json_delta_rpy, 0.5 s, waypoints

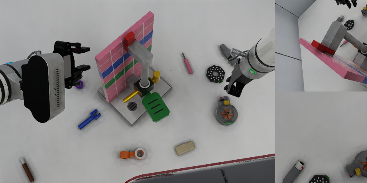R 362 -213 93, 12 5 -99, -88 48 -9, 14. L 410 118 236, 48 -57 -67, -75 14 -65, 30. Camera 100 55 831, 35 -6 -93, -16 -99 0

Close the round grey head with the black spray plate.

{"right": {"position": {"x": 24.1, "y": 0.5, "z": -1.9}, "rotation": {"roll": 3.1, "pitch": -1.1, "yaw": -13.8}, "grip": 0.22}, "left": {"position": {"x": 0.2, "y": 0.0, "z": 0.0}, "rotation": {"roll": -0.1, "pitch": 0.0, "yaw": 0.0}, "grip": 0.50}}
